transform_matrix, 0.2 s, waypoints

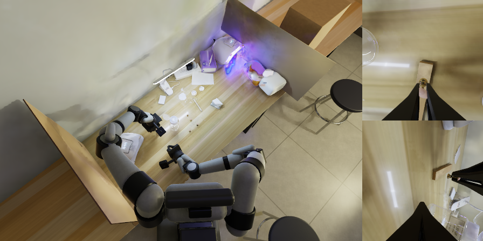R 322 103 48, 67 49 -55, 45 32 83, 0. L 435 176 48, -8 -21 -97, -64 76 -11, 8. Camera -39 50 1174, 42 -2 -91, -4 -100 0
right matrix: -0.590 0.447 0.672 0.322 0.807 0.324 0.493 0.103 0.003 0.833 -0.553 0.048; gripper: 0.000
left matrix: -0.766 -0.638 -0.078 0.435 -0.614 0.761 -0.209 0.176 0.193 -0.113 -0.975 0.048; gripper: 0.008

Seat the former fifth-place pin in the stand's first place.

right matrix: -0.591 0.447 0.671 0.322 0.807 0.325 0.494 0.103 0.003 0.833 -0.553 0.048
left matrix: -0.762 -0.643 -0.077 0.432 -0.618 0.758 -0.208 0.177 0.192 -0.111 -0.975 0.038; gripper: 0.004
